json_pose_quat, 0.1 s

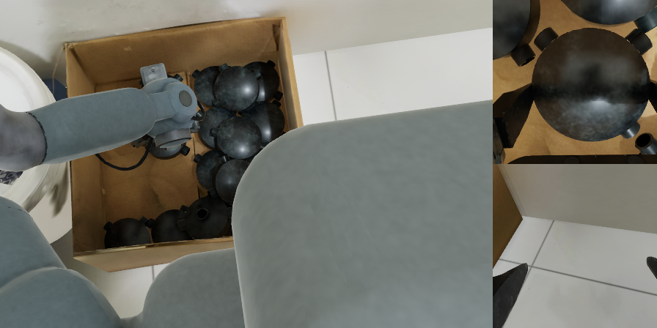R 309 -335 237, 79 21 -57, 26 -97 1, 101. L 415 188 41, 14 12 -98, 15 -98 -10, 89. Camera 36 73 1245, 24 -3 -97, -14 -99 0
{"right": {"position": [0.309, -0.335, 0.237], "rotation": [0.059, -0.878, -0.119, -0.461], "gripper": 0.101}, "left": {"position": [0.415, 0.188, 0.041], "rotation": [0.054, -0.993, -0.071, -0.077], "gripper": 0.089}}

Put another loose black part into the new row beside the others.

{"left": {"position": [0.415, 0.189, 0.037], "rotation": [0.054, -0.993, -0.070, -0.076], "gripper": 0.101}}
